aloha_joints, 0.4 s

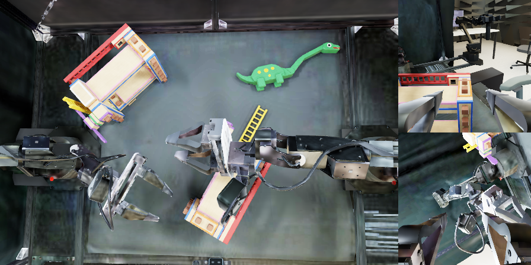R joints -3 -4 14 50 0 -111, 16 78 350, 3 98 -20, -49 -16 -86, 49. L joints 1 -29 61 52 -39 -42, -105 124 253, -49 -87 -9, -87 49 -1, 53. Camera -6 5 862, 10 6 -99, 0 -100 -6
[0.013, -0.505, 1.073, 0.911, -0.684, -0.726, 0.87, -0.051, -0.071, 0.251, 0.877, 0.006, -1.934, 0.81]

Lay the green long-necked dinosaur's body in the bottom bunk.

[0.013, -0.505, 1.073, 0.911, -0.684, -0.726, 0.89, -0.197, -0.111, 0.226, 0.559, 0.239, -1.617, 0.80]
